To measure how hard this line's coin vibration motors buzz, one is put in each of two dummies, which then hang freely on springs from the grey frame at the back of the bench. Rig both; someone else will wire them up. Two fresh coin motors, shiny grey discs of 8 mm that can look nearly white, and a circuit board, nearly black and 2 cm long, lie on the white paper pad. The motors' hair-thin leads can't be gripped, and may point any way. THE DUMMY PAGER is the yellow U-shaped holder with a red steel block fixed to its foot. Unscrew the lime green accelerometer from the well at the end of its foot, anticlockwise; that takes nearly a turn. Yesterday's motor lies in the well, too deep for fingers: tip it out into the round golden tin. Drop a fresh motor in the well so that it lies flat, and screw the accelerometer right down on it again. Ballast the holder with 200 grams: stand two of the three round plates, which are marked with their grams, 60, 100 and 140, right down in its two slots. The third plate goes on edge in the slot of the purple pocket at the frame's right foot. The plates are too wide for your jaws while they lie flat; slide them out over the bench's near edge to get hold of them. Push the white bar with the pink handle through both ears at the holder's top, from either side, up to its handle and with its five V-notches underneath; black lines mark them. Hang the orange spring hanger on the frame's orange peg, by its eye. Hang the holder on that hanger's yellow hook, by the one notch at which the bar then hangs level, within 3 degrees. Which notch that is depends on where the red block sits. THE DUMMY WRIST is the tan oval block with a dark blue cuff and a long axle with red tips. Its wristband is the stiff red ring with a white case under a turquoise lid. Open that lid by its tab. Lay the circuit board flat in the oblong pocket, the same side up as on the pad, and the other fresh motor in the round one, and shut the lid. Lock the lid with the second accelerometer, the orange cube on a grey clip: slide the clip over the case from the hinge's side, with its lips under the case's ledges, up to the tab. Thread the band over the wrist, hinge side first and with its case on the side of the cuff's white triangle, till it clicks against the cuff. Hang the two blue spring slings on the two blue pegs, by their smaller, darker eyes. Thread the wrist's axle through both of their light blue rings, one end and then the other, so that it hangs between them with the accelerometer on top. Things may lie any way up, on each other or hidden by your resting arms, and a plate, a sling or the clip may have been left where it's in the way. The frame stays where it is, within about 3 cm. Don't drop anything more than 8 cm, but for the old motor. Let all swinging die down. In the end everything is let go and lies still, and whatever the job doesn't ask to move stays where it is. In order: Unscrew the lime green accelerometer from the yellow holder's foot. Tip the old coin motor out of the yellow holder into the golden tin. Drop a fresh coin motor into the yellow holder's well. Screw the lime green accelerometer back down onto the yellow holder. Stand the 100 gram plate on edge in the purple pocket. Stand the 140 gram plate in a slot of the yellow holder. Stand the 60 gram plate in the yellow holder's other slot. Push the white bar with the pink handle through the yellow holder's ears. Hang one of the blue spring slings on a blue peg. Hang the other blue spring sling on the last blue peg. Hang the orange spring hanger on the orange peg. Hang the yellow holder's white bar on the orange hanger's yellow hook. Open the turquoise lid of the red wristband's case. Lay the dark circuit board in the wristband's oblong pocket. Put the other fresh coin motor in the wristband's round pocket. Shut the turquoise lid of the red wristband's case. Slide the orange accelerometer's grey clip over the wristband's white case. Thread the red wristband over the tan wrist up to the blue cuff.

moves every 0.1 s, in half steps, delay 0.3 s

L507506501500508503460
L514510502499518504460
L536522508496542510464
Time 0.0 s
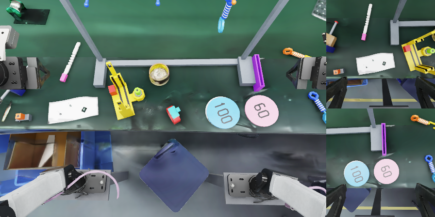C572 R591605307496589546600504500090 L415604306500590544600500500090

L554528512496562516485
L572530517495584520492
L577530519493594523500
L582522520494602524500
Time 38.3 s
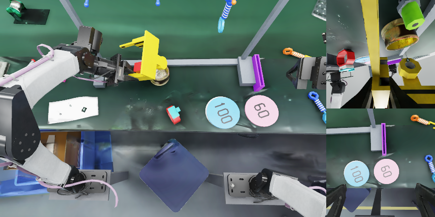C572 R591605307496589546600504500090 L477650326579561505509481598016

L509506481492506479490
L508508480491506481490
L506506484491506483490
L505498488495504487490
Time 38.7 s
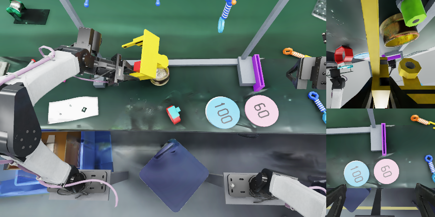C572 R591605307496589546600504500090 L478650326583556504509480598016

L507490493498504490490
L505488494501502493490
L503492497
L501494499
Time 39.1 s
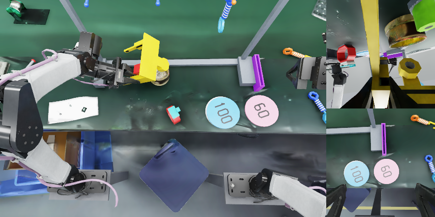C572 R591605307496589546600504500090 L478652324586551501509483598016

L500496500
L500496500
L500496500
L500496500
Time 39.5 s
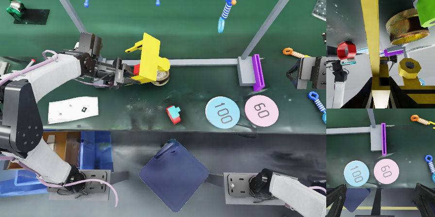C572 R591605307496589546600504500090 L479651324587549500509483598016

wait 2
L499496501
L499496501
L499496501
L500492500502500510490
L500490500504500517490
L500484500507498534490
L500480506513498548490
L503476506515498557490
L500478506516496563490
L494486503514494567490
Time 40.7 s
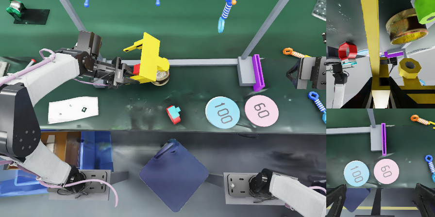C572 R591605307496589546600504500090 L478650323584555502510482598016

L489494503514492570490
L481496497519494569490
L473492494523494567490
L460488485531498564490
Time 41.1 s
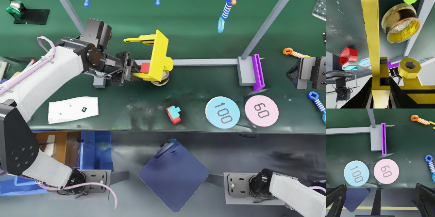C572 R591605307496589546600504500090 L482644323568573506519475595016

L451482482538504562490
L439480474549512559490
L429490462555518558490
L417498454562526562490
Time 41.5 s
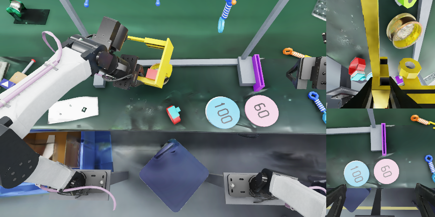C572 R591605307496589546600504500090 L482642318547588512529472592016

L416496461572532563490
L421490477581536563490
L423486489586536566490
L432486506589532568490
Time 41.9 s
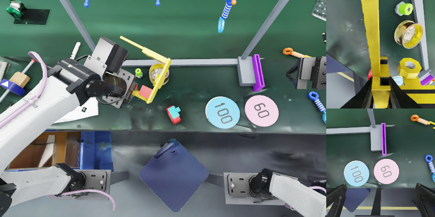C572 R591605307496589546600504500090 L474639305530592527549462578016

L437488518592526571490
L445488534592518571490
L451486545591510570490
L460478558585500561490
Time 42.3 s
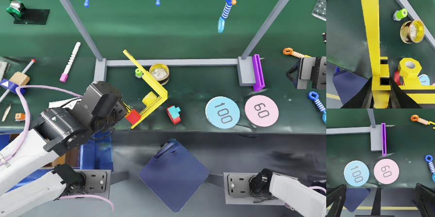C572 R591605307496589546600504500090 L466642294519585550577456546016

L467470562580492552490
L476460565573486539490
L480458560567482534490
L484458556559480527490
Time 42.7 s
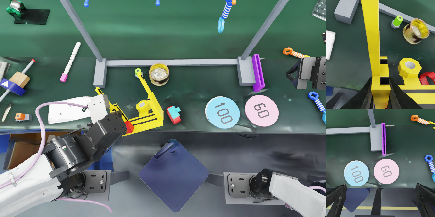C572 R591605307496589546600504500090 L461648292508570571595472517016

L484460550553478525490
L482462546548476519490
L482462543545476516490
L480464539543476515490
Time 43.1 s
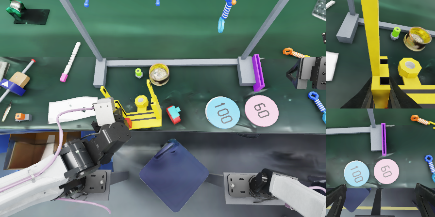C572 R591605307496589546600504500090 L461650297502556583599485507016

L480466536542476514490
L480468536540474512490
L480468533539474511490
L480470531536474508490
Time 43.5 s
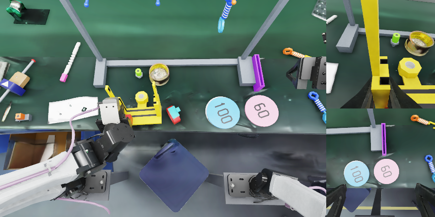C572 R591605307496589546600504500090 L461652300499547588600493505016

L477474528533472506490
L474484522530472503490
L472494518527472500490
L468502514525472499490
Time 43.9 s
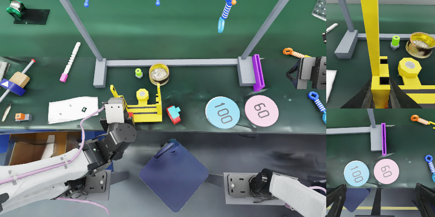C572 R591605307496589546600504500090 L463654303497541591600500504016

L469502513524472498490
L471494514525474496490
L469496510521474500490
L466496507518476501490
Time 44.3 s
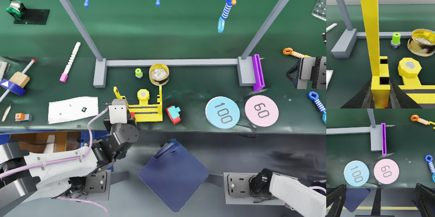C572 R591605307496589546600504500090 L463658304496538592600501504016

L465498506516476504490
L465498503514478505490
L463500502513478507490
L462498500512478508490
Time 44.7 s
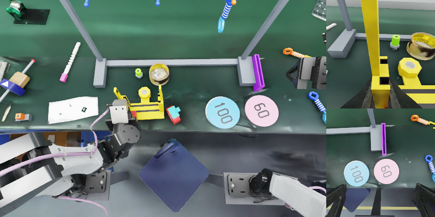C572 R591605307496589546600504500090 L464660305496535594600497506016

L462498500510478509490
L462496500510478509490
L462496500510478509490
L462498500510478509490
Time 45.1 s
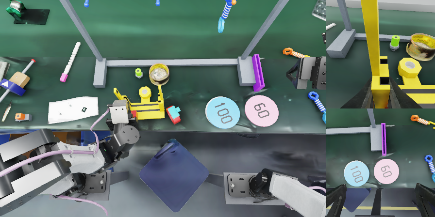C572 R591605307496589546600504500090 L464660306496533594600496506016

L462498500510478509490
L462496500509478508490
L463496499506480508490
L467496497506482508490
L474496498505484507490
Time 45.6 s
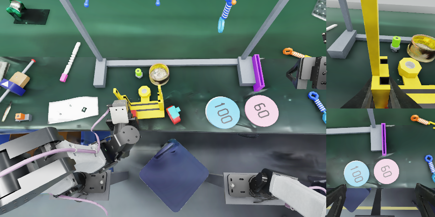C572 R591605307496589546600504500090 L464660306494532595600496507016

L482496499504488504490
L489494501503492503490
L494494500
L499496501
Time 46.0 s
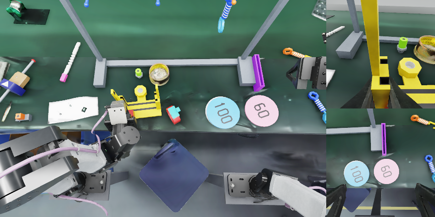C572 R591605307496589546600504500090 L460660306488530595599499513016

L503496503
L504496501
L504496501
L504496501
